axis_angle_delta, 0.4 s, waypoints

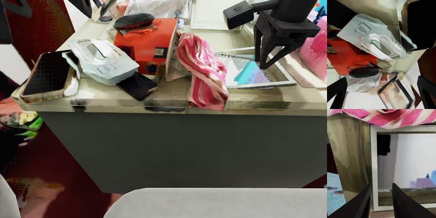R 388 -159 55, 6 1 -100, 100 -3 6, 26. L 334 217 168, 57 0 -82, 0 100 0, 89. Base. Camera 64 59 236, 70 0 -72, 0 -100 0

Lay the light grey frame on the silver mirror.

right position: 0.3 -0.1 1.3; rotation: 0.03 -1.00 -0.10 1.9; gripper: 5.4
left rotation: 0.69 -0.19 -0.70 0.1
base: 0.0 0.0 0.0
